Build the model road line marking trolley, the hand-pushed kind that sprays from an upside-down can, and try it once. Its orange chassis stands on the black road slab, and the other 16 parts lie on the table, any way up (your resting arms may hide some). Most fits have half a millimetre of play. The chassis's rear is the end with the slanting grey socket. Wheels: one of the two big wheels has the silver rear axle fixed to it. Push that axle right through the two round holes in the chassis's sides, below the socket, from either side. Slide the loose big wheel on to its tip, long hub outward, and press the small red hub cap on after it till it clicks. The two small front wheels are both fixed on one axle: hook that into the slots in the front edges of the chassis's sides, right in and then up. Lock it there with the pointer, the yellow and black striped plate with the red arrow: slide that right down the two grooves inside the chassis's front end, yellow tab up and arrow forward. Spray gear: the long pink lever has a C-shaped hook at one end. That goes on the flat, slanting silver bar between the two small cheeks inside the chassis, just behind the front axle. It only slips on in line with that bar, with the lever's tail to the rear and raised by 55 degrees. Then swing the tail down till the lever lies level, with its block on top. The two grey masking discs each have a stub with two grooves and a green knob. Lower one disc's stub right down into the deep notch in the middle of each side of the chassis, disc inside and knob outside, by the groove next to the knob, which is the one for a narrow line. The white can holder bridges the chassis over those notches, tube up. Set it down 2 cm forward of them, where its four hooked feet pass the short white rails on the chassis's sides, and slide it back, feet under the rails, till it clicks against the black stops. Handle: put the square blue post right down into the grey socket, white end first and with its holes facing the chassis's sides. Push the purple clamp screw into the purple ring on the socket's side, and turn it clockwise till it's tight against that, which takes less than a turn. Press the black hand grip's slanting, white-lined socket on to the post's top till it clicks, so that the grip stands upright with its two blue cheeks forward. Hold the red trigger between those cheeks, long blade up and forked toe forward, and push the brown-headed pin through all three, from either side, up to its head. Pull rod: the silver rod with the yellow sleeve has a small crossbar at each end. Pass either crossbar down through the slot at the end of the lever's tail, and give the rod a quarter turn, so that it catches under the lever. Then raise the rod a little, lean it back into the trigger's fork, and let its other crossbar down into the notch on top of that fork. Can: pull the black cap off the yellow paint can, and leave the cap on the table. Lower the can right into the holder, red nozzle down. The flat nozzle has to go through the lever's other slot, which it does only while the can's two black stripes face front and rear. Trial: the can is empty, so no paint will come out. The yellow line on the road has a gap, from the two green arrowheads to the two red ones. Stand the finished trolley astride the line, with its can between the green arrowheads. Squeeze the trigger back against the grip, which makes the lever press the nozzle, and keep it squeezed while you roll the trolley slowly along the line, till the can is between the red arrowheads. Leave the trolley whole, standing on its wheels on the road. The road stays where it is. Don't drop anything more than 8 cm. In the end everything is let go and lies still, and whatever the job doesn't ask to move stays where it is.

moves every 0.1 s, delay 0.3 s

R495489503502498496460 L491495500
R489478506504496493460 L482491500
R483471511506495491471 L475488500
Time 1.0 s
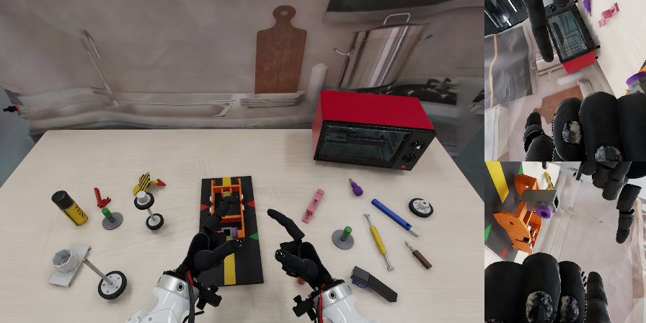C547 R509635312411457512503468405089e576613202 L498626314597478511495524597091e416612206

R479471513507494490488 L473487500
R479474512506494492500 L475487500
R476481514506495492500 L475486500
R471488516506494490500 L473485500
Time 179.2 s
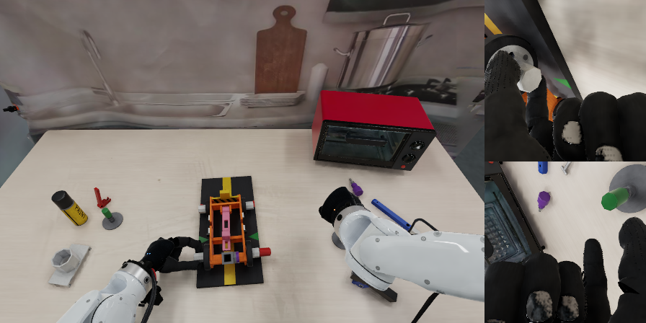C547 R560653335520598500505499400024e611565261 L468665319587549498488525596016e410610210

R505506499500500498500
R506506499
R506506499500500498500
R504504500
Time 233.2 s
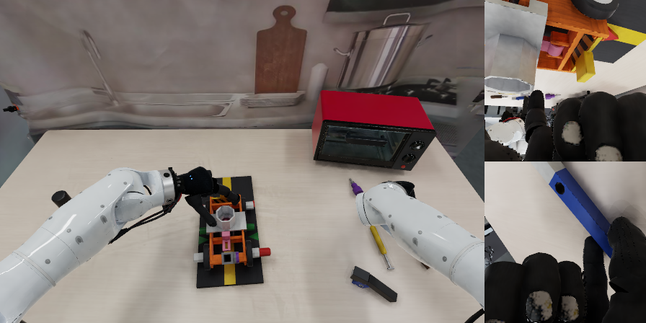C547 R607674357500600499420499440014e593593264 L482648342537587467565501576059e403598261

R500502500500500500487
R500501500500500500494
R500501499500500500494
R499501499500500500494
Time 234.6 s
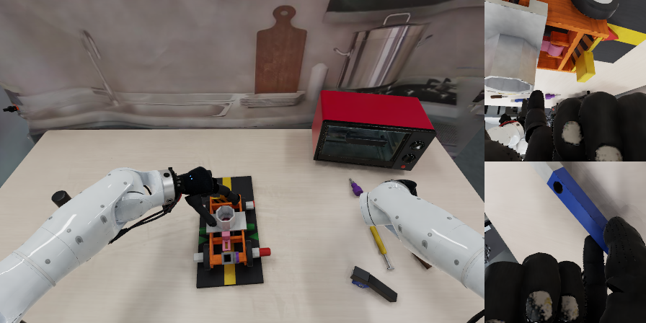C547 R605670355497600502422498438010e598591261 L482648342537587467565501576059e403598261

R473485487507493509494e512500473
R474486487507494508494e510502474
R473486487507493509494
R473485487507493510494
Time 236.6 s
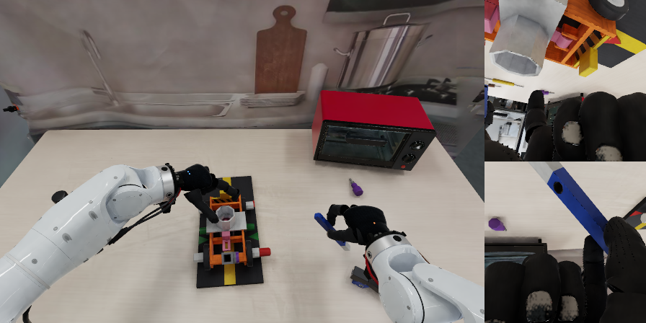C547 R546644327428565523468498405010e613584224 L483642340545579459554512583059e402598258

R473489486506493509494 L506494490491492498500
R471488485507492509494 L507493490490492498500
R473489486506493508494 L507494490490493498500
R473489487506493509494 L507492491491492498500
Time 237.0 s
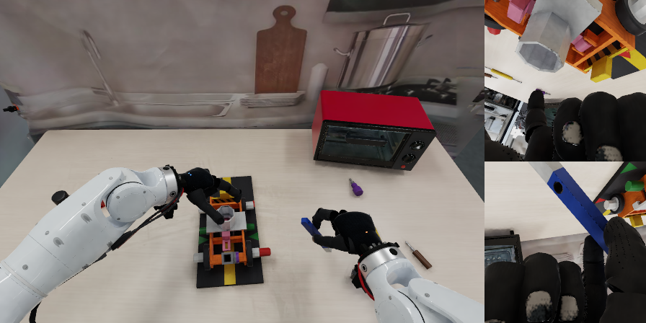C547 R535638321418553521478504403010e612585221 L486639337553572454544523587059e401599256

R471488486507493510494 L508493490490492498500
R474491487506494509494 L508493490491493498500
R473491487506493508494 L508492490490492498500
R471489487507492509494 L509492489489492497500
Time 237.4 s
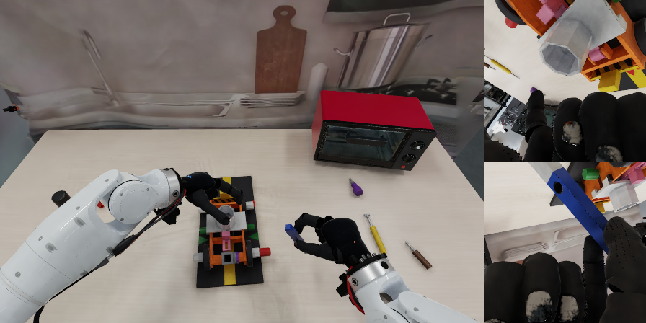C547 R523633316409539516487511401010e610589220 L488637333560563451534535587059e401600254

R473489488506493509494 L508492490491493497500
R474490488506494508494 L508493490491492498500
R471489487507493509494 L508492490490491498500
R473489488507493509494 L509492490490493497500
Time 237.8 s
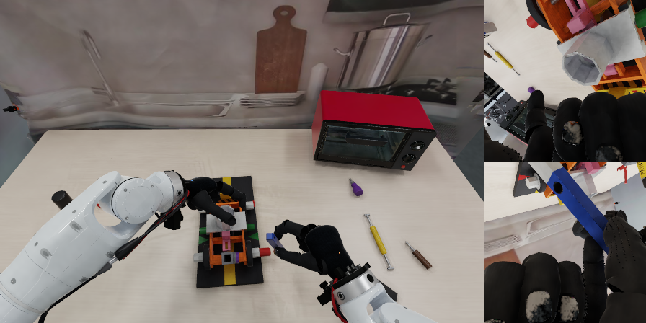C547 R513629310404527510495518402010e606594219 L491634330567555450526546585059e402602252

R473490489507493509494 L508492490491493497500
R473491490506493508494 L507493490491492498500
R475493491505494507494 L507493491492494498500
R484495494504496505494e487511500 L506495494494496498500
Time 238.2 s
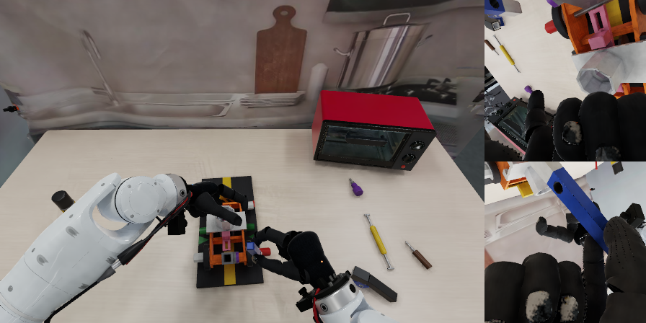C547 R502625305401513502502527404010e601600219 L493631326574546451517557580059e403603250

R487502497503497504494 L506494493493494498500
R489507500503498504494 L507493491491493498500
R490508501503498503494 L508493491492494497500
R493505501502498501494 L505495494495496498500
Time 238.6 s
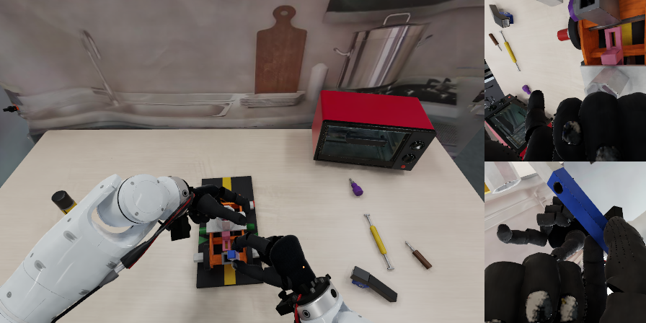C547 R493622301400504495506533406010e595606220 L495629323580539454511565575059e404604249

R497502502 L504496494495496499500
L505495495494496499500
L506495494494496498500
L505495495495496498500
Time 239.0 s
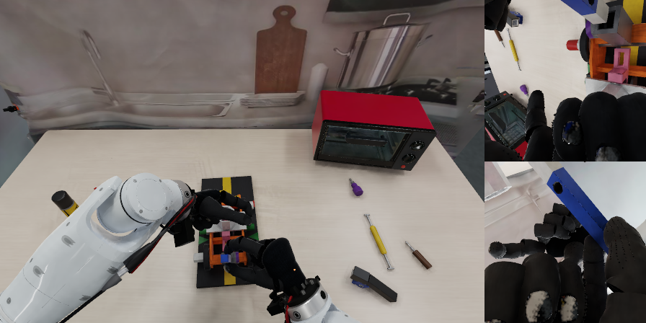C547 R489624301400500492507536407010e591609222 L497627320584533457507573569059e405606248

L505495494495496498500
L504496495496497499500
L502498497
L501499499
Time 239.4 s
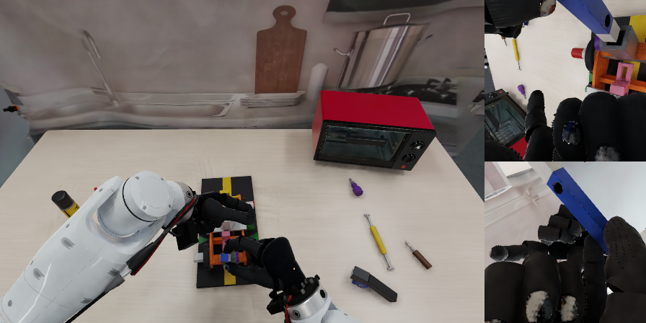C547 R489624301400501492507537407010e590609222 L499626318588528461503578562059e406606248

hold
hold
hold
R499500500499499500494
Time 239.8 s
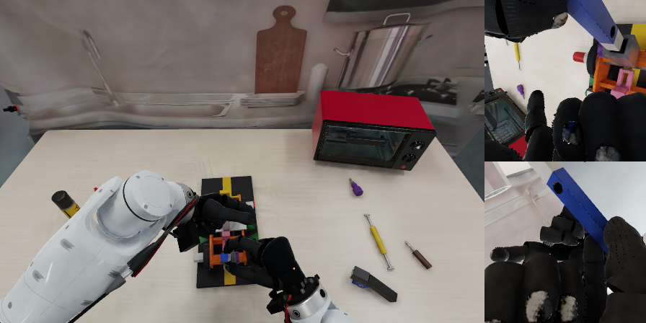C547 R489624301400501492508537407010e591609222 L499625318588527461503579561059e407607248

R499499500497497499494
R500502501498498499494
R500504502
R500507503
R500506503
R500506503
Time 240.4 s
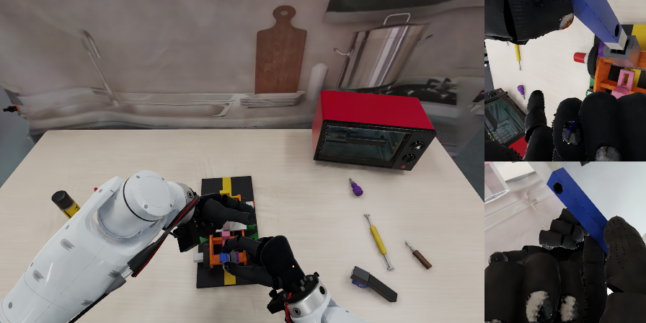C547 R489625302401501490510535407010e591609223 L499625318588527461503579561059e407607248

R500506503
R500504501
hold
hold
